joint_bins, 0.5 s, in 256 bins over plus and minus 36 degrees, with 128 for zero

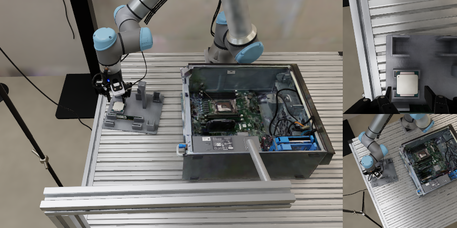R joints 18 -69 111 -132 -90 -64, 294 -480 61, 0 0 -100, 15 99 0, 58. Camera 1114 -287 954, -64 2 -77, 3 100 0

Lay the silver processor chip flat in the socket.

128 130 129 125 128 128 167
